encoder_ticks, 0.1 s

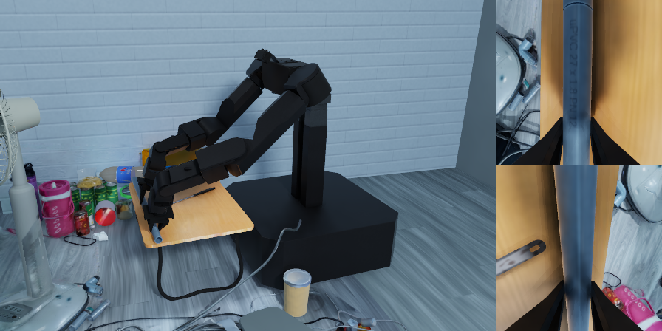R joints -45 6 35 -45 27 58 38, 680 -111 23, 33 1 -94, 94 0 33, 26. L joints 55 -12 -58 30 -5 -58 -10, 676 127 20, 16 -35 -93, -99 -5 -15, 26. Torso joints 279. Base. Camera 840 1598 790, -32 -88 -34, -94 34 0
1540,2111,2444,1534,2351,2702,2477,26,2673,1912,1391,2386,1995,1387,1932,26,279,0,0,2048

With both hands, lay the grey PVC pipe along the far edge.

1536,2106,2448,1542,2355,2698,2473,0,2678,1914,1389,2373,1990,1397,1934,0,279,0,0,2048
